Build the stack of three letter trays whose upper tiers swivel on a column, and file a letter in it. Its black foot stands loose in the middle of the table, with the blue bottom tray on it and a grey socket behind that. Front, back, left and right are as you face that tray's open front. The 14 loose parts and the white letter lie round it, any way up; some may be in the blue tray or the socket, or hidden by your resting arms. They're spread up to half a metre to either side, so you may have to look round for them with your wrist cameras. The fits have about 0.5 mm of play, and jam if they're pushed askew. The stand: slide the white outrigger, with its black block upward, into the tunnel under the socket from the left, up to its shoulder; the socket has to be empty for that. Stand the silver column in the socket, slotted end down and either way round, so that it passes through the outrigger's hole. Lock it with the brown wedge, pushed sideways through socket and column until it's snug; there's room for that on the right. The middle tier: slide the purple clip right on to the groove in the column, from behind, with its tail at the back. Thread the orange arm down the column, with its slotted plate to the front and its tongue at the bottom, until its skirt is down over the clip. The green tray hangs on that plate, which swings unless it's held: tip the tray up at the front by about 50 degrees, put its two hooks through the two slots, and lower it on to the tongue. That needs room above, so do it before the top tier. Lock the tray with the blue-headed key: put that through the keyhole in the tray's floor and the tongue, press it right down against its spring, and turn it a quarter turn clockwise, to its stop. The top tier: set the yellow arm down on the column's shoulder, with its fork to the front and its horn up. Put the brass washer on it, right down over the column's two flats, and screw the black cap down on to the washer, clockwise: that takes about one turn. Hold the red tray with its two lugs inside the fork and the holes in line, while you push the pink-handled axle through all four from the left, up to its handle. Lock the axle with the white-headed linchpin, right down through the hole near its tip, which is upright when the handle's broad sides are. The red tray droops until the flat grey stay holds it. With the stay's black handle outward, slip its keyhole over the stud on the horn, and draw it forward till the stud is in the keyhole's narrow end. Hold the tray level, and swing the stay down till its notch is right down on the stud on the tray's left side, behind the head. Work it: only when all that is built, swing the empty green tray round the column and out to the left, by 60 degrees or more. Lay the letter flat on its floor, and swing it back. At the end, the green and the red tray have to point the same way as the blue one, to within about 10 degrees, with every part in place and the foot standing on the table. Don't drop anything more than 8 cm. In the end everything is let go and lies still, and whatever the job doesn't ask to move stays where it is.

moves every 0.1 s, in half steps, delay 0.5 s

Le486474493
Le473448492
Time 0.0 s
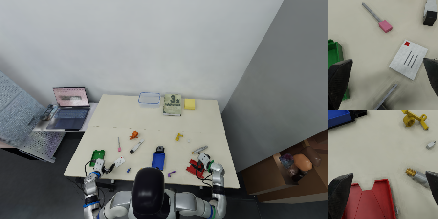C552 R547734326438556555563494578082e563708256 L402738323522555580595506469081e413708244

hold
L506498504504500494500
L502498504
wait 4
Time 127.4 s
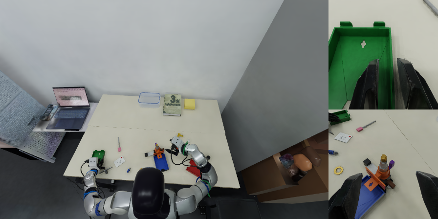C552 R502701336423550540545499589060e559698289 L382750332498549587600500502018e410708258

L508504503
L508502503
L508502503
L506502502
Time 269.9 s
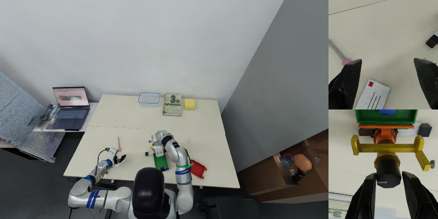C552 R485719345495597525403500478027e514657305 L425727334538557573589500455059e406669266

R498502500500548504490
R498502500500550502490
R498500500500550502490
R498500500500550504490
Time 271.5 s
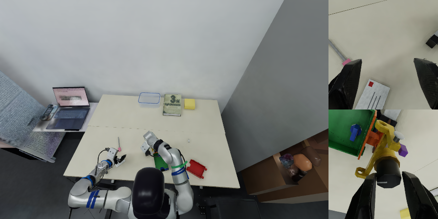C552 R485719345518597517439498579027e506661304 L425727334538557573589500455059e406669266

R504500502502516502490
R504500502
R504500502
hold
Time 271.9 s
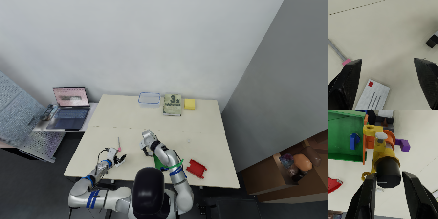C552 R485719345523597512464497593027e502665304 L425727334538557573589500455059e406669266

hold
R502500502500500498514
R502500502500500498513
R502500502500500500511
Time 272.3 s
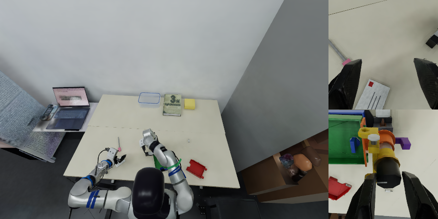C552 R485719345523597509474497596027e501668304 L425727334538557573589500455059e406669266

hold
R502504498
hold
hold
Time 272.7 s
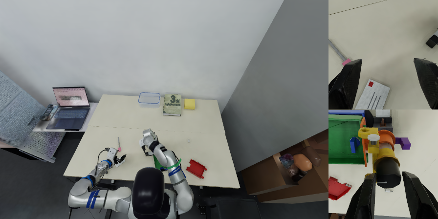C552 R485719345522597510474496596032e501668304 L425727334538557573589500455059e406669266

hold
hold
hold
hold
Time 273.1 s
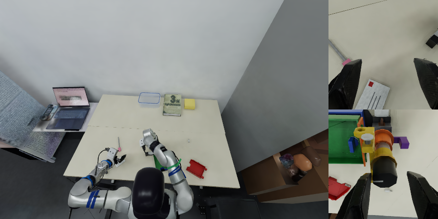C552 R485719345522597510474496596038e501668304 L425727334538557573589500455059e406669266

R496482498
R490462495
R509446485500508500500
R530440474502516500500
R555454458498522500500
R558470450496522500500
R562476449494524498500
R541486463496516498500
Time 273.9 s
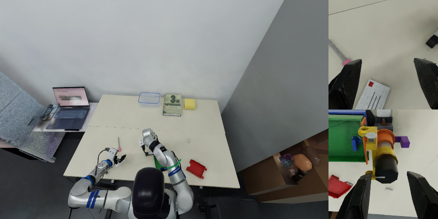C552 R485718345523597509474498596038e500667304 L425727334538557573589500455059e406669266

R543498463496516498500
R553504460498520500500
R568502453498526500500
R545504463496516498500
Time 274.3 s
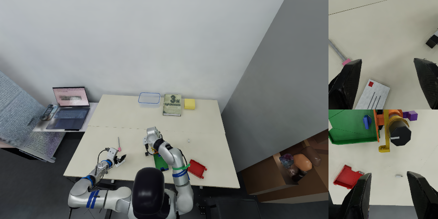C552 R494706339523597507487496599038e509653301 L425727334538557573589500455059e406669266

R545514463496516498494
R551522462498518498494
R566526455498524498500
R543520465498516496500
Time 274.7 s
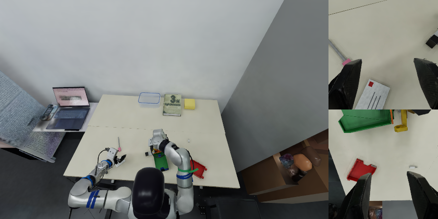C552 R503705333524597503499497600038e516648299 L425727334538557573589500455059e406669266

R543524467498514498500
R547532463498516498500
R559540456496522500500
R539530467496514498500
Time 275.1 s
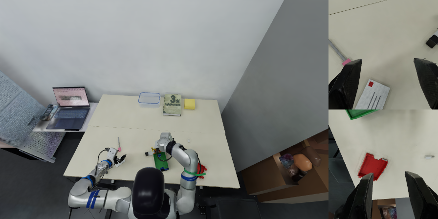C552 R513707327524597499511498599033e524645297 L425727334538557573589500455059e406669266

R536534469498512498500
R541544467498512498500
R551556460496518498500
R534538471496512498500
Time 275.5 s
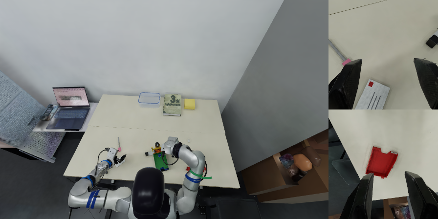C552 R521711322524597497522498597033e532646295 L425727334538557573589500455059e406669266

R530542474496510498500
R532550474498510498500
R539564467498512500500
R524544476498508500500
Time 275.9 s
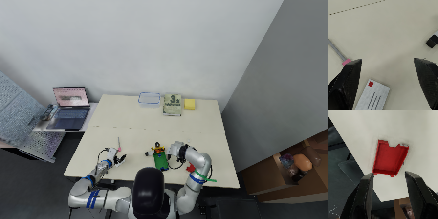C552 R529718317523597494532498595033e539649295 L425727334538557573589500455059e406669266

R520540479498506500500
R519538483498506500500
R520540479498506500500e524532500
R515534483498504500500e522528500
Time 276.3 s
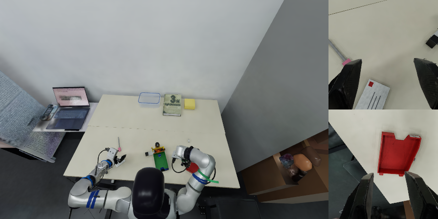C552 R537727312524597490541499591033e544653296 L425727334538557573589500455059e406669266

R509522489
R504516494502498500500
R504516496502500502500
R504516494
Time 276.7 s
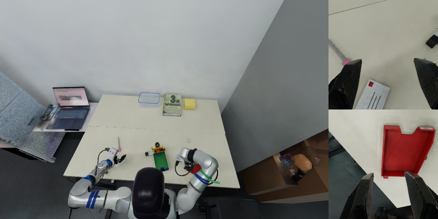C552 R541734309523597488547499588033e548658296 L425727334538557573589500455059e406669266

R506516494498500500500
R506516494
R506516494
R502512496500498500500
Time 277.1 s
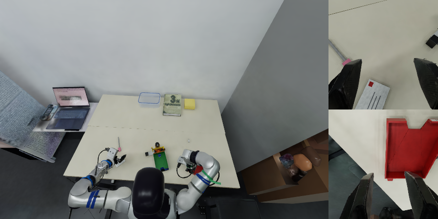C552 R544738307523596487550500587033e551661295 L425727334538557573589500455059e406669266

R500506498
hold
hold
hold
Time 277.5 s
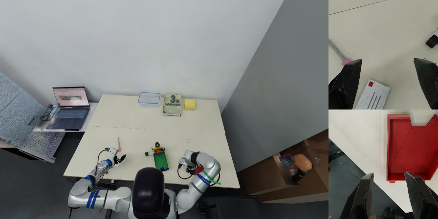C552 R545741305522596486552501585033e552663295 L425727334538557573589500455059e406669266

hold
hold
hold
hold
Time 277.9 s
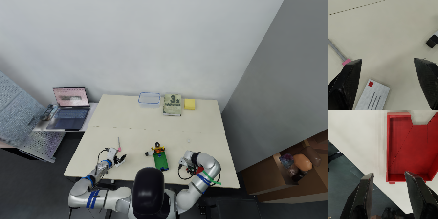C552 R546742305522596486552500585033e553663295 L425727334538557573589500455059e406669266

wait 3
R504516498500500500486
R506530498502500500486
R506534498502500500492
R508528503
R506518502
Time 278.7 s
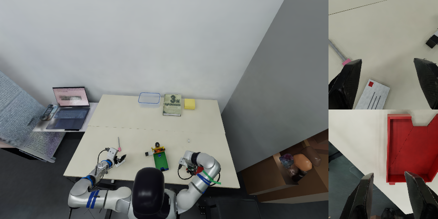C552 R546742305522597486552500586033e553664295 L425727334538557573589500455059e406669266

R506514502
R506514500
R506516500
R506516500
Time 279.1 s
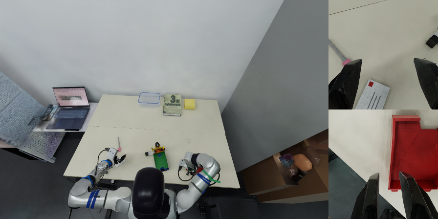C552 R546747304522597486551501586020e553666296 L425727334538557573589500455059e406669266

R508516501
R506512498e508512497
R506506500
R504500504
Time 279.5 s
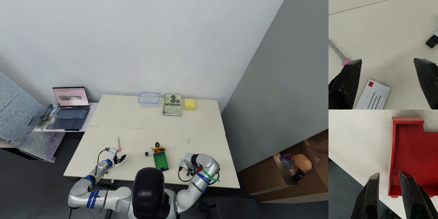C552 R547750304522597486551501586020e553668297 L425727334538557573589500455059e406669266

R504498504
hold
hold
hold
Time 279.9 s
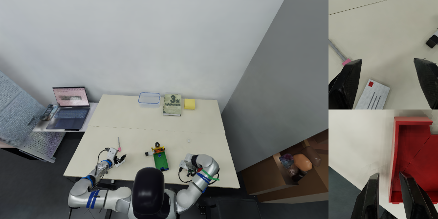C552 R547752304522597486551501586020e553670297 L425727334538557573589500455059e406669266

hold
R500500500500500500481
R500500500500500500481
R500500500500500500493
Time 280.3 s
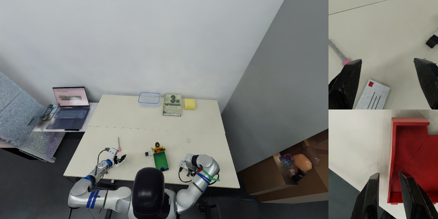C552 R547752304522597487551500586020e554671297 L425727334538557573589500455059e406669266

hold
hold
hold
hold
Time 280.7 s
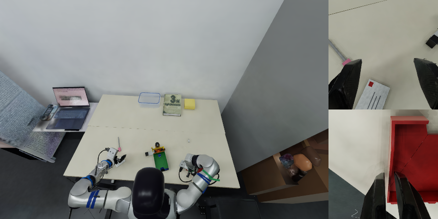C552 R548752304522597487551500586005e554671297 L425727334538557573589500455059e406669266

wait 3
R494478502500492502499 L511502517494500504500
R490454503500484502499 L522506534487500507500
R482438505500468500499 L529508546483498509500
R474436500496458500499 L524510548483496511500
R470436502496452500499 L521514546483494511500
R472436504496452500499 L519516546483492511500
R472438504498452498499 L511518541485488509490
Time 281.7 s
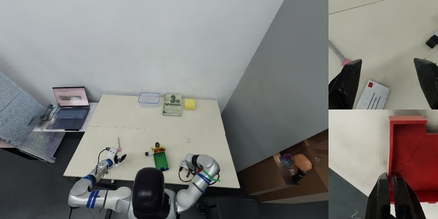C552 R547750305522597488550499587002e554669296 L427728335537558572589500454059e406669267

R471440506498452498499 L505518537487486509490
R471446506498452498499 L498516530493482508494
R469452506498452500499 L496514526498480506500
R469462508498450500499 L493510519504480502500
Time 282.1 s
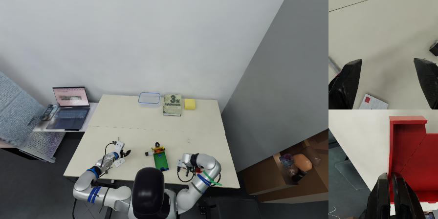C552 R542738307523597494528500596002e552661294 L432730343533567566589501455059e406674274

R469468508498450500499 L491508513506480500500
R469472510498450500499 L489506511510480499500
R467474510498450500499 L493504510512482497500
R467476510498450500499 L495502508512484497500
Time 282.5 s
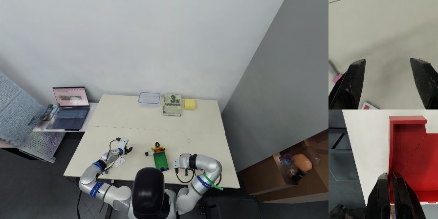C552 R537727308524597500500500600002e550654291 L433735349524574563593503462050e408677281

R467476512498450500499 L494502506514484497500
R467478512498450500499 L492502503514484497500e495520490
R465478511500450500499e504502496 L492502503514484497500e495522488
R467482514500452500499e504504500 L491492509516484497500
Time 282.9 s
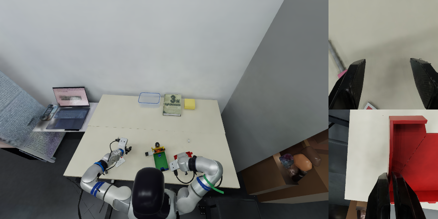C552 R532721309523597506472500596002e549649288 L430738350514573567597505475050e408679282

R463482517502450500499 L491484513518486497500
R465486517502450500499 L488494505516484497500
R465486515502450500499 L488498501514484497500
R465488515502450502499 L486500499514484497500
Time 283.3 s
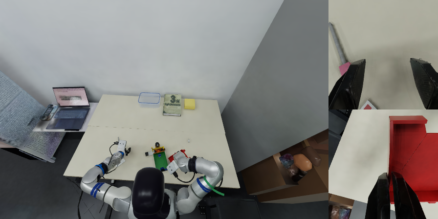C552 R526717310520597510446502584002e549647286 L427742349507570571599505486050e407682281

R465490515500450502499 L484502495514484497500
R463496515500450500499 L483504493514484499500
R463500515500452500499 L483502493514486499500
R463508515502452500499 L483502493512486497500
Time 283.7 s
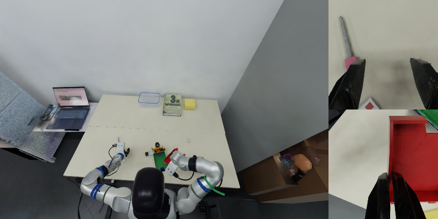C552 R522715312516598515427502568002e549647286 L424743349500566576600504496050e406684279

R463512515502452502499 L481504493512484497500
R463518515502450502499e490520527 L481506493512484497500
R465520515502452502499e492522529 L481506493512484499500
R473512514504466502499 L488500497508490499500
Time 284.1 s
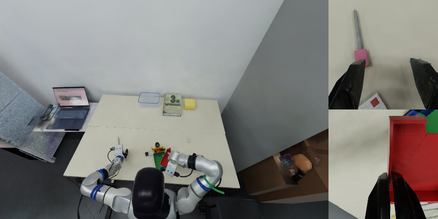C552 R516714314510598518411501545002e549648287 L420745347492561579600503507050e406687278

R475508514504470502499 L492498497508494501500e499514490
R477510510502474502499 L494500498506496500500e499514488
R477512510502474502499 L494496502508496501500
R481508509502478502499 L497488510508498501500
